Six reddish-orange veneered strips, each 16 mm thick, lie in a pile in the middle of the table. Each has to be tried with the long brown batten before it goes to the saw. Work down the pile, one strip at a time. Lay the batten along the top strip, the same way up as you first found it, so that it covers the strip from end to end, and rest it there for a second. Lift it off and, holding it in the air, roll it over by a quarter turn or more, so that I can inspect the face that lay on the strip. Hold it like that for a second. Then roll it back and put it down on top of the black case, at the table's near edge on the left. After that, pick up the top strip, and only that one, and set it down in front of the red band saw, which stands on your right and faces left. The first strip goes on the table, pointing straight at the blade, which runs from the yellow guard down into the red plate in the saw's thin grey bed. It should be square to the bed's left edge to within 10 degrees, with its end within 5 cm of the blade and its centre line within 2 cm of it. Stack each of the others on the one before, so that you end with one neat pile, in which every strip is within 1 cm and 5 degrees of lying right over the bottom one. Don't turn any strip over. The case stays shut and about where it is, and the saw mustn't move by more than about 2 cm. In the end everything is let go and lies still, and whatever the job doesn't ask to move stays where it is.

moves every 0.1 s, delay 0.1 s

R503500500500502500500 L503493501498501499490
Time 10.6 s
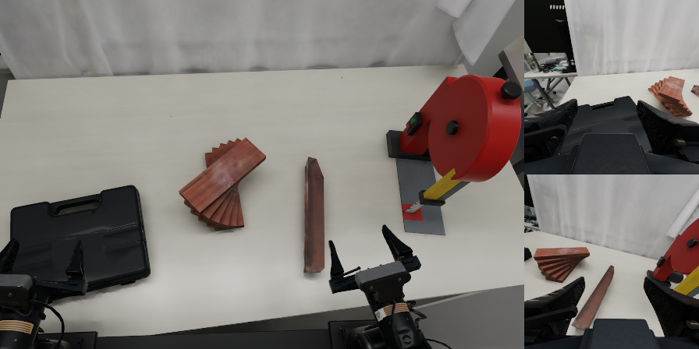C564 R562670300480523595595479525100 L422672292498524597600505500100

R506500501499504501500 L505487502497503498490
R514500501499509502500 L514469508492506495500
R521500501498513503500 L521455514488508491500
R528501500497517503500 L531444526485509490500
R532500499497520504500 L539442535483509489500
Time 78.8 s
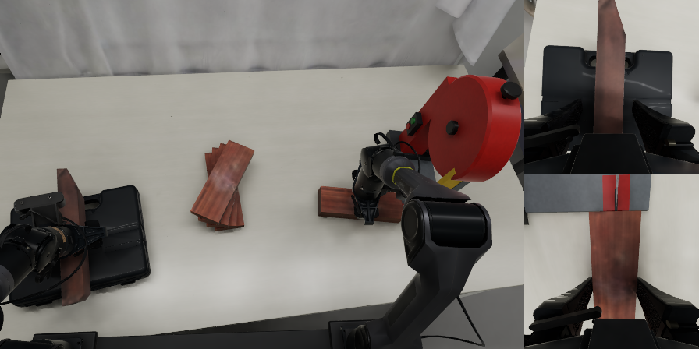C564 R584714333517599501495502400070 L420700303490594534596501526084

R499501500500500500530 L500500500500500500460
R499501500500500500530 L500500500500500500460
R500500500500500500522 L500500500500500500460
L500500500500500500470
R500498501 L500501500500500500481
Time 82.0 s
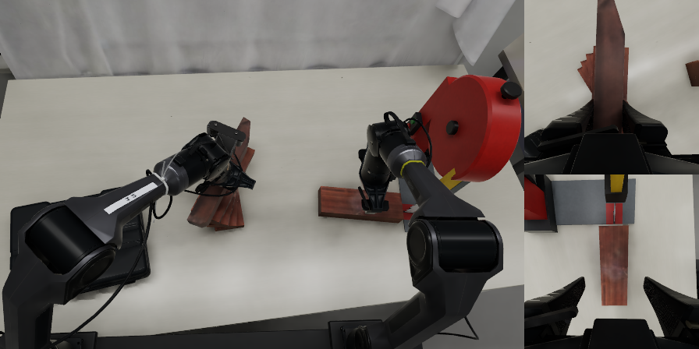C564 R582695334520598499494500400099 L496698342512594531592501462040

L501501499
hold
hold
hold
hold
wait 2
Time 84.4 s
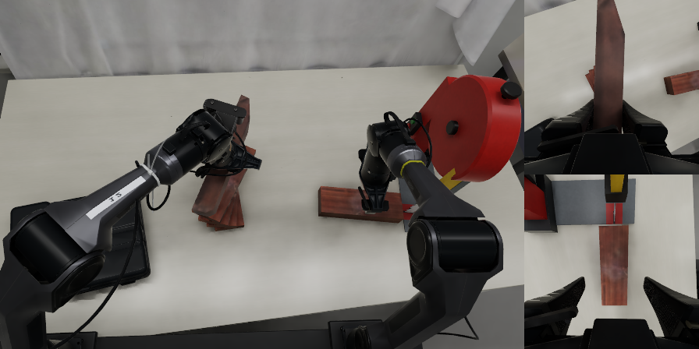C564 R582695334520598499494500400099 L498678343514593534596495474040

L498469518500466478490
L499468519501466476490
L501465521503467475490
L500461526506469473490
L498460530508471472490
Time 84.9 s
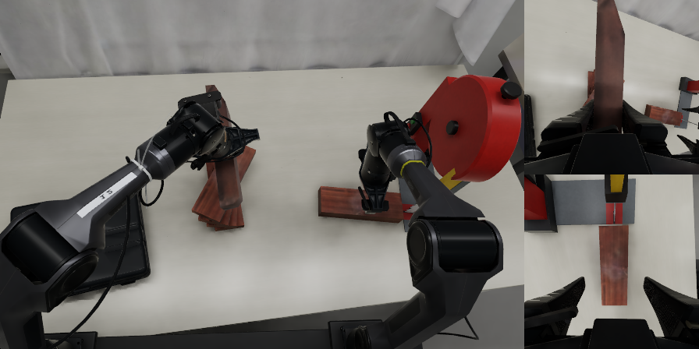C564 R582695334520598499494500400099 L497674347518590539594473520040

L494460536512474469490
L492459539515476468490
L488457540519480466490
L486454539521482466490
L480448535524485466490
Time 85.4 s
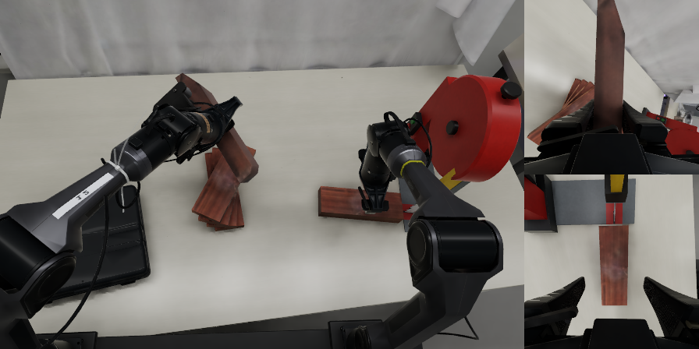C564 R582695334520598499494500400099 L493669358530576558567440544040

L477443530526487465490
L472437522528490466490
L469433516530491466490
L465430506531493466490
L463427498532494467490
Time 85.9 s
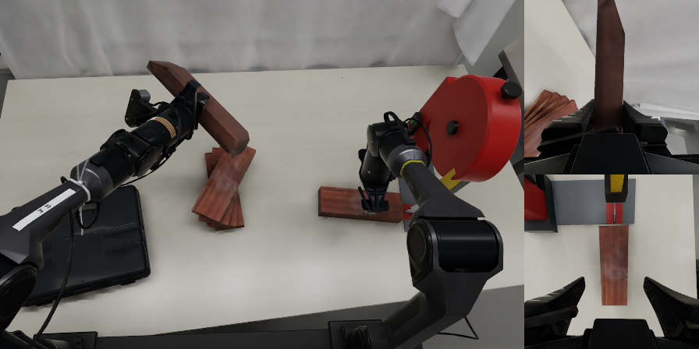C564 R582695334520598499494500400099 L482660364541542581530410532040

L464429490530496470490
L465431485529497472490
L469438484525498476490
L473443483523499480490
L480451487519499485490
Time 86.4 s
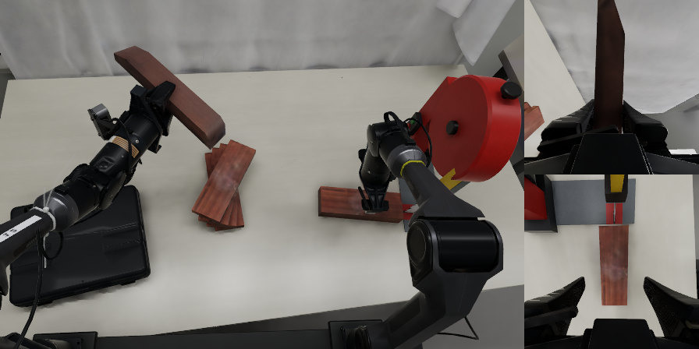C564 R582695334520598499494500400099 L469646359543504590497400506040

L485456490516499489490
L490462494513499493490
L492466497511499495490
L493469499510499496490
L493469500509499496490
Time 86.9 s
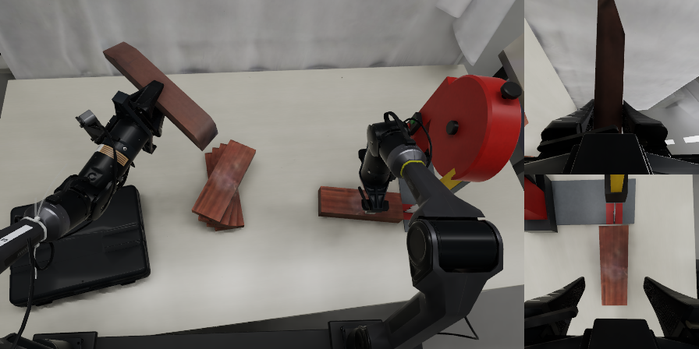C564 R582695334520598499494500400099 L467642356543493590489401498040

L493469500509499496490
L494469500509499496490
L496473500508499497490
L498481500506500498490
L499490501504500499490
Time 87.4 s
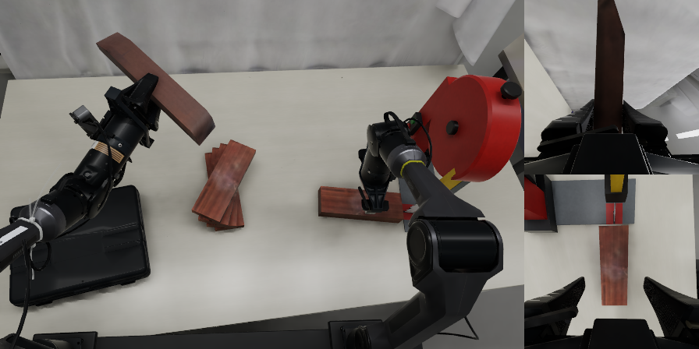C564 R582695334520598499494500400099 L465636356542487590486401492040

L499497501
hold
L501502501
L501502501
L500502501
L501502501
L501502501
L500502501
L500502500
L500502500
L500502500
L500503500
L500502500
L500502500
hold
L500502500
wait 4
L497505501498499503490
L494508502497497505490
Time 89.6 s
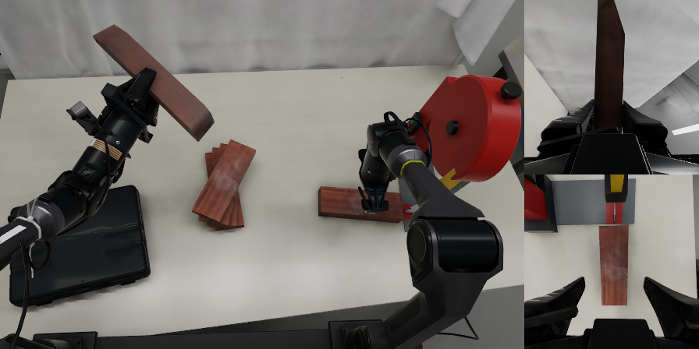C564 R582695334520598499494500400099 L465633356542484589486402489040

L483520503492493511490
L474529503487490516490
L460540498480488519490
L452547493476486520490
L449551484473487521490
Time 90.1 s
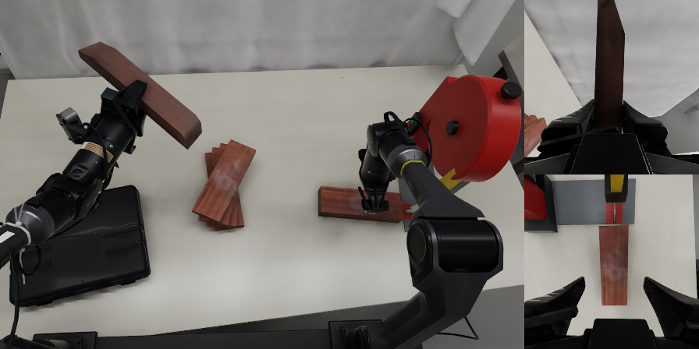C564 R582695334520598499494500400099 L456645356533508594506400506040

L449553477472489522490
R493498501 L451552466471492522490
R485497502500499499500 L452551459471494522490
R466492505501491499500 L456548451470498522490
R451487507502485499500 L459546445470501523490
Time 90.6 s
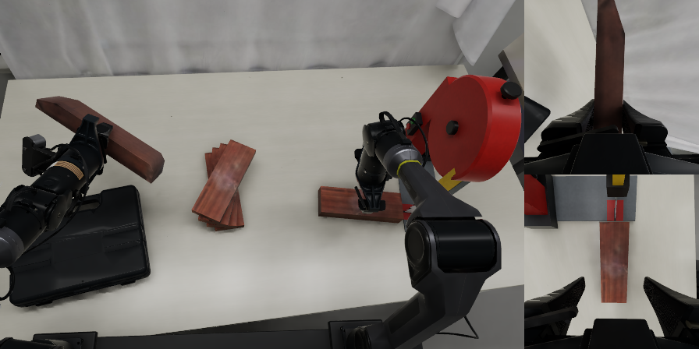C564 R579695334520598499497500400099 L436667344512553584531417547040

R438484509503475499500 L466541441471507522490
R432484510503469498500 L471537439471511522490
R429485510503465498500 L479530444475518522490
R429486510504463498500 L484525450478521522490
R430489510504463498500 L489520460483526522490
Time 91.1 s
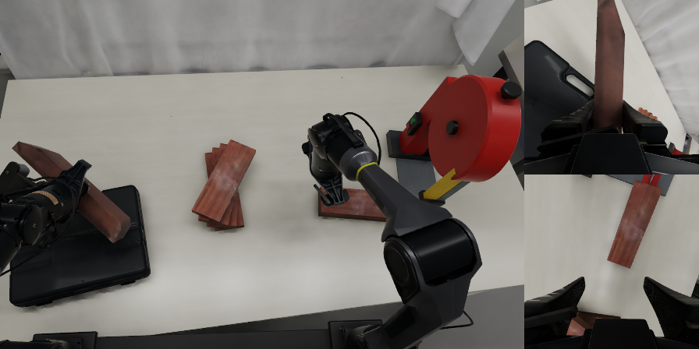C564 R550689337517598512535505406099 L424682321500583556560455566040

R430493511503463498500 L492517467486528520490
R429497512503462498500 L492516472489529520490
R429500512503462498500 L493516473489529519490
R433502511503465499500 L493519475489525517490
R437503511503469500500 L494521475489521515490
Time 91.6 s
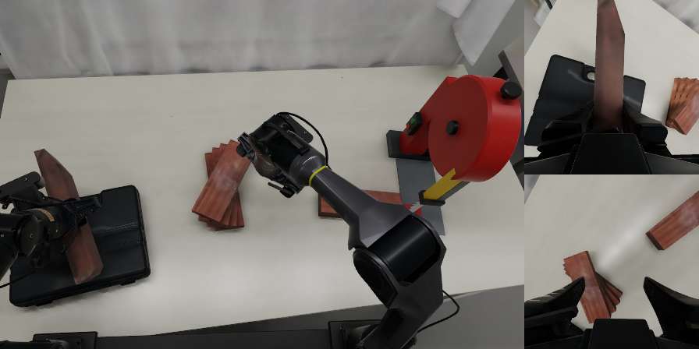C564 R520685339508597524577509437099 L421688310496591542590484541040

R446503510502477500500 L496525479491513512490
R452504509501484500500 L498528483492508509490
R466505506500491500500 L499524489495503505490
R477505503500496500500 L500519494497500502490
R490505501 L500514496
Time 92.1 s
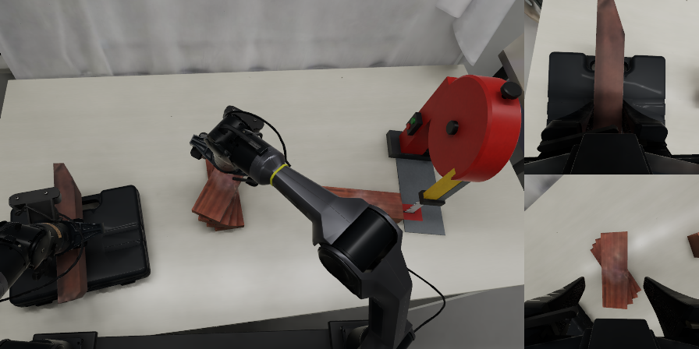C564 R499685342499596529591512461099 L420696304491593535597500525040

R496505501 L500512496
R499505501 L500510495
R500505501 L500507495497499501490
R500505501 L500506495497499501490
R500504501 L499505494497499500490
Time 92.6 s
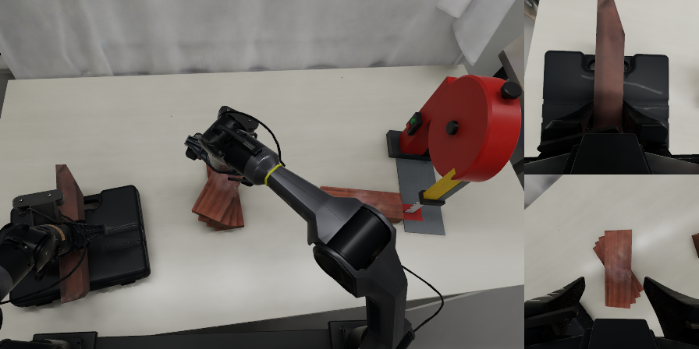C564 R497685342499596529592512462099 L420699304490593536597500525040

R500502500 L499505494497499500490
L500505494
L500504495
L499503496
L499502496
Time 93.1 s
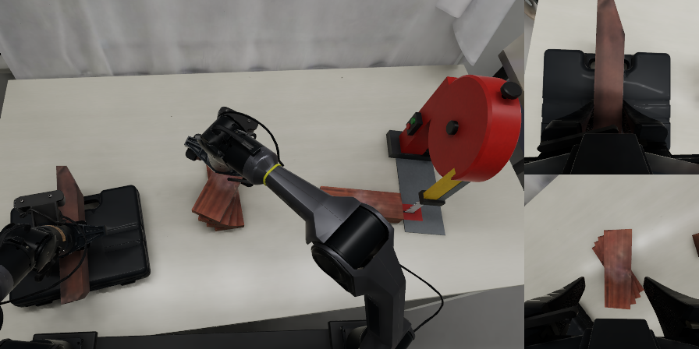C564 R497686342500596528592512462099 L420699304490593535597501525040

L499502497
L499502497
L499502497
L500502498
L500501498
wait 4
R501507501498500499500 L500501500500500500540
R502513502497500498500 L500500500500500500540
R503529502493500497500 L500501500500500500535
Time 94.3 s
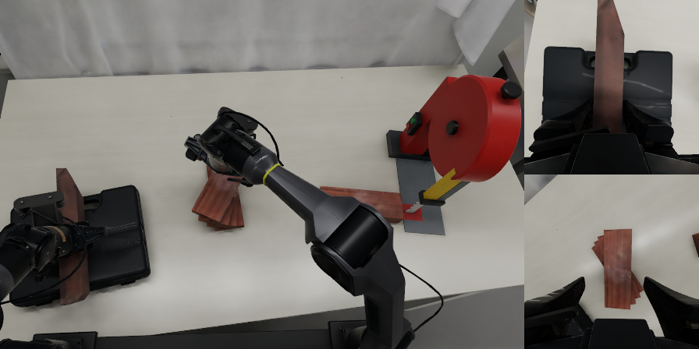C564 R497687342500596528592511462099 L420700303490594534597501526060

R503541502490499496500 L500501500500500500515
R504543503490499496500
R504539503491500496500
R503527502495500498500
R502518502
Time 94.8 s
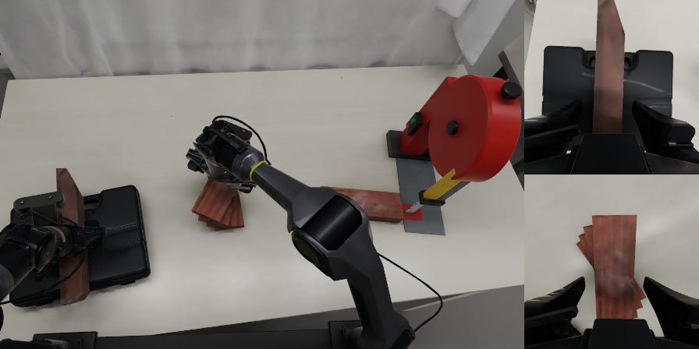C564 R498702342507598516592500461099 L420700303490594534597501526085

R501508502
R502505501
R502504501
R502504502
R502504502
R502504502
R502503501
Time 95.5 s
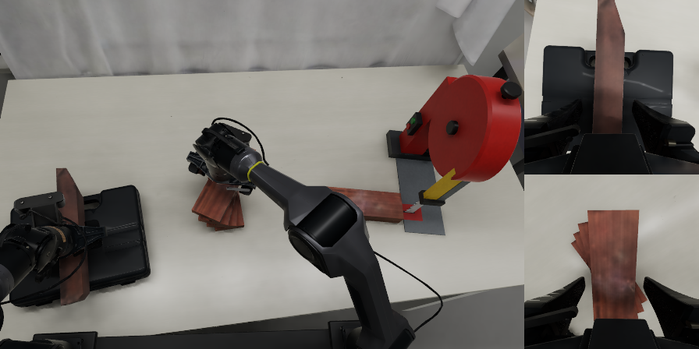C564 R498705342507599515592499461099 L420700303490594534596501526085

R501502500
hold
hold
hold
hold
R500500500500500500460
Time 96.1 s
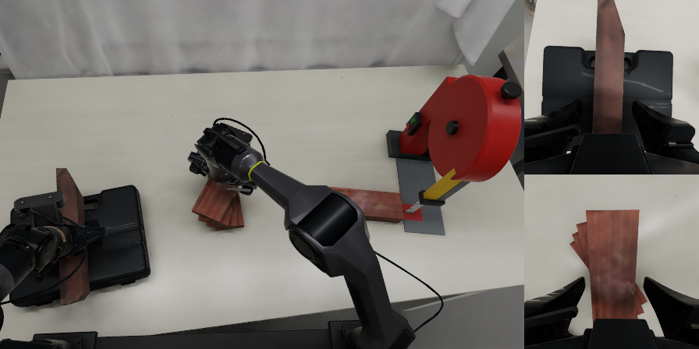C564 R498706342507599515592499461099 L420700303490594534597501526085

R500500500500500500460
R500500500500500500466
R500500500500500500481
R500500500500500500481
R500500500500500500481
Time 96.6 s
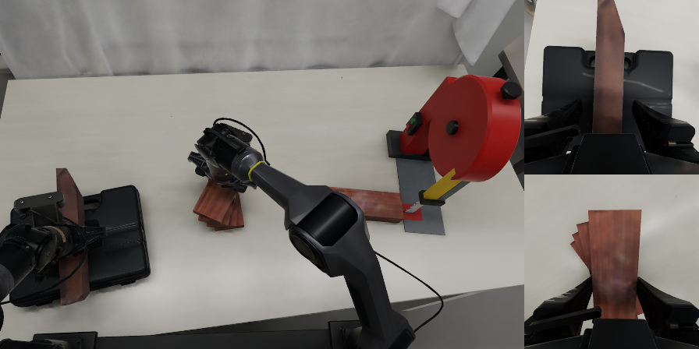C564 R498706343507599515592499461070 L420700303490594534597501526085

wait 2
R501493500
R501486500
R515473498501504501490
R527459497503508502490
R552462494502522501490
R571472492501533500490
R583486489500541499490
R587493488500543499490
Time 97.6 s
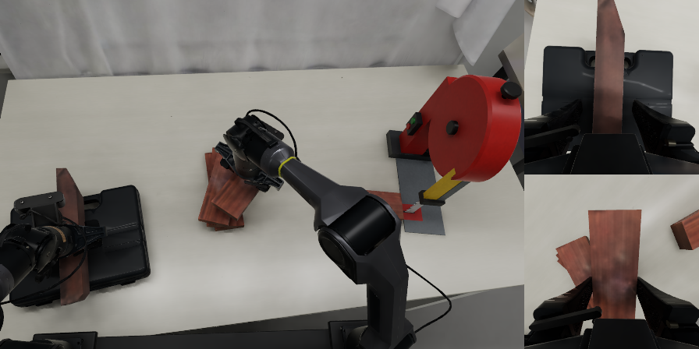C564 R516697340510599512580499440070 L420700303490594534597501526085

R586494490502544500490
R584494492504543500490
R584494493504543500490
R584495492504543499490
R581496492504538499490
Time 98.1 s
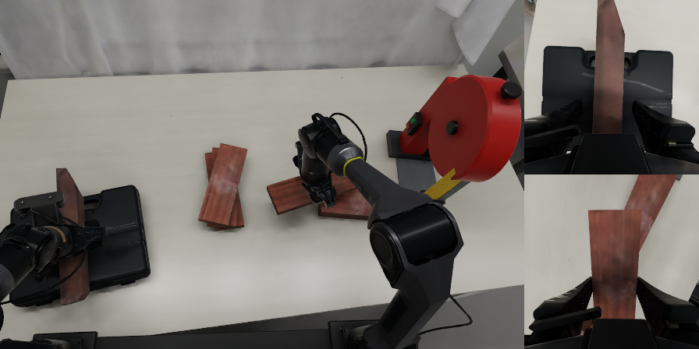C564 R553698336515599501530497405070 L420700303490594534597501526085

R578498492503533499490
R564507494503520498490
R552515496503510498490
R531520499503503498490
R516522502
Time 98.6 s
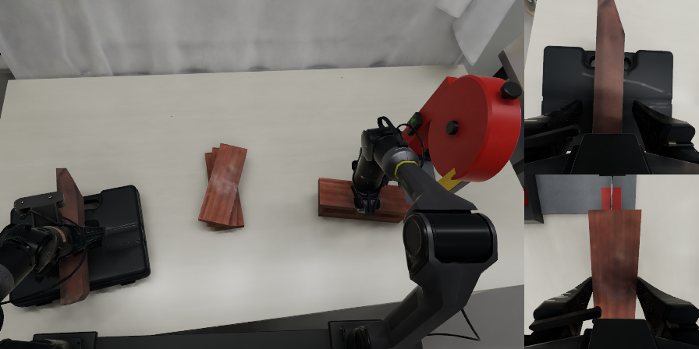C564 R580702333516599497493498400070 L420700303490594534597501526085

R507518502
R503513502
R503508502
R503505502
R503503501
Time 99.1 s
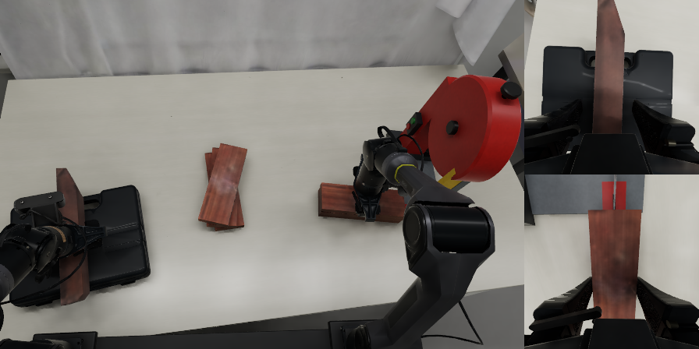C564 R583709333516599499494499400070 L420700303490594534597501526085

R503501501
R503500501
R502500500
R502500500
R502500500
hold
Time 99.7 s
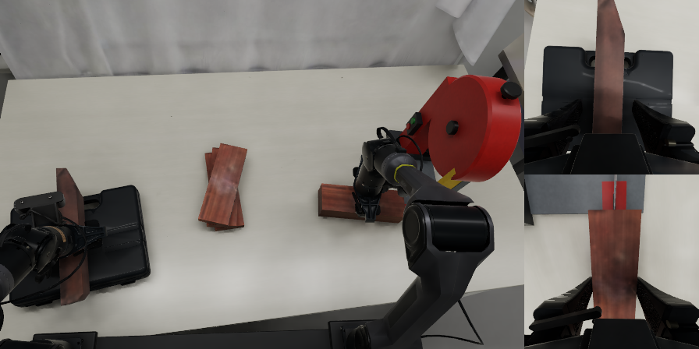C564 R583710333516599498494499400070 L420700303490594534597501526085

hold
hold
R501500500500500500531 L500500500500500500460
R501500500500499500531 L500500500500500500460
R500500500500499500521 L500500500500500500460
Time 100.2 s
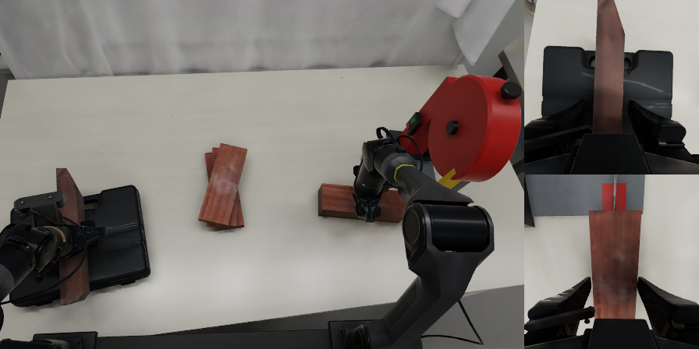C564 R583710333517599499494500400087 L420700303490594534597501526060

L500500500500500500470
L500500500500500500481
L500500500500500500481
L500500500500500500481
R499494500
R499488500
R499472501 L501493500
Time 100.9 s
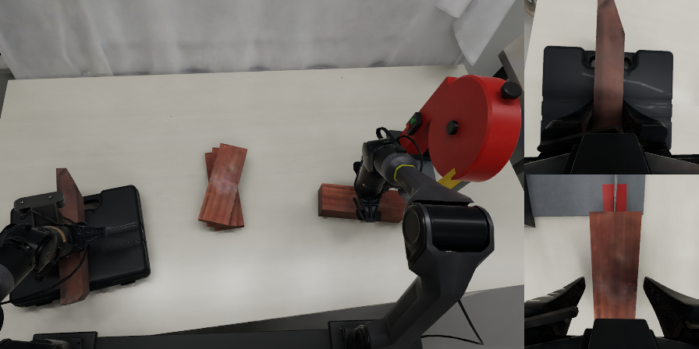C564 R583710333517598499494500400099 L420700303490594534597501526040

R498456502500500499500 L501486500
R496451503501500498500 L513472505500502500490
R494454502501500498500 L526458513501503500490
R493466501 L549461526503508499490
R494474501 L566470534504511498490
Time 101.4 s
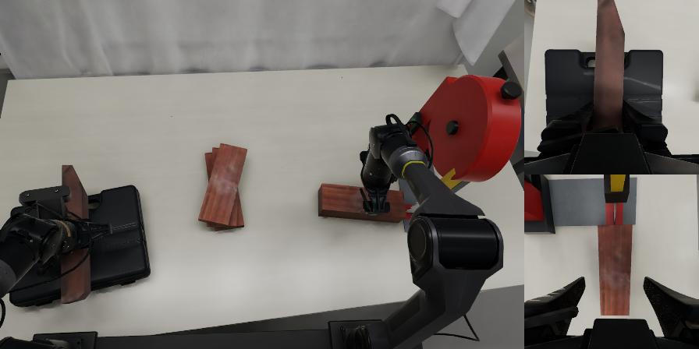C564 R583697334519598499494500400099 L425694304490595531597503522040

R495483501 L576483537503513498490
R496488501 L578489537502514499490
R496491501 L579490537502515499490
R496491502 L579490537503515499490
R496491502 L579490537503516499490
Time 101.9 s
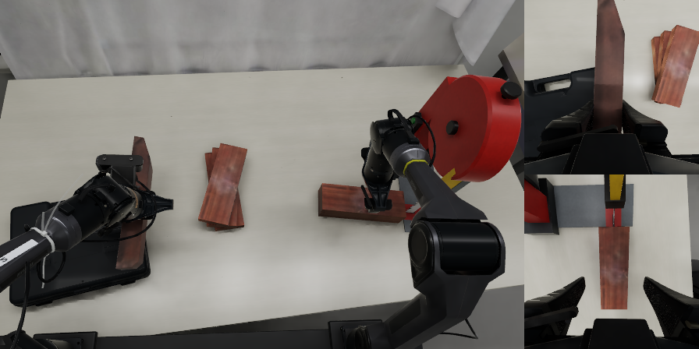C564 R583693333520598498494499400099 L456690320497594533600502502040

R496492502 L580490537502516499490
R497493501 L577491535502514499490
R498496501 L575491533501513499490
R499498500 L562500526501508499490
R499500500 L550508521501505499490
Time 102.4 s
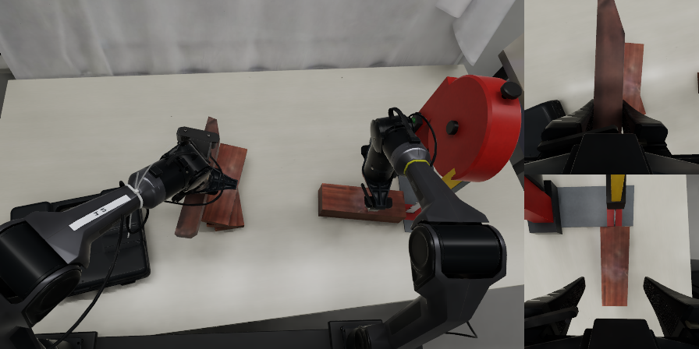C564 R582691334520598499494500400099 L487692336503594533598503482040

L530513512
L515514507
L507508505502499497490
L506501507504500496490
L504500505503500497490
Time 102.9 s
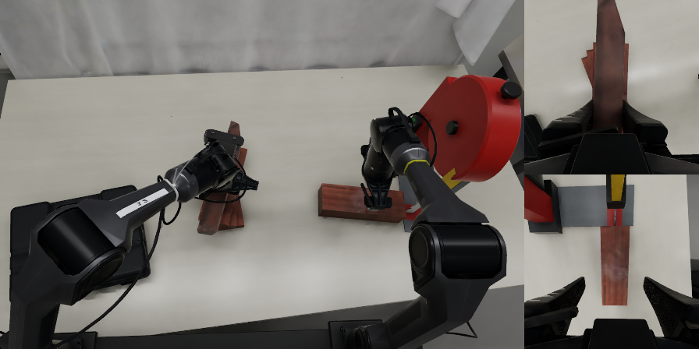C564 R582691334520598499494500400099 L496701340504595532598503480040

L503500504
L502500503
L501500502
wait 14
L500492501
L500485501
L500463501
L500442500
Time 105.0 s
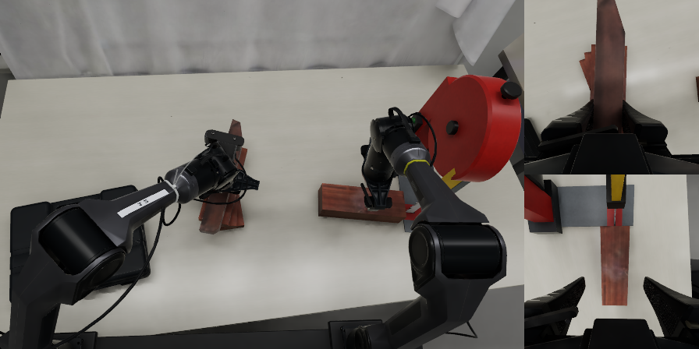C564 R582691334520598499494500400099 L497702341505594533598502480040

L501427506503494494490
L502418512505488487490
L502432514505479481490
L499448514503472479490
L498462512501469478490
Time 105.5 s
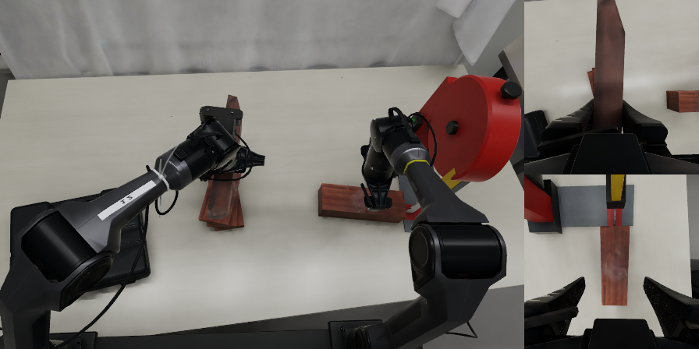C564 R582691334520598499494500400099 L498682344509592538600493494040

L499467512501468477490
L500464516503470474490
L501459520505471471490
L498457527509475468490
L495457531513479467490
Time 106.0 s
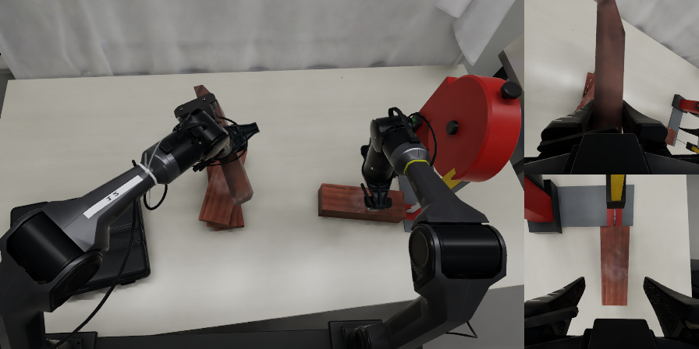C564 R582691334520598499494500400099 L497676350517588545587465535040

L491455533517483466490
L488453532520486465490
L484447528522489465490
L480442524524490465490
L475436518526491465490
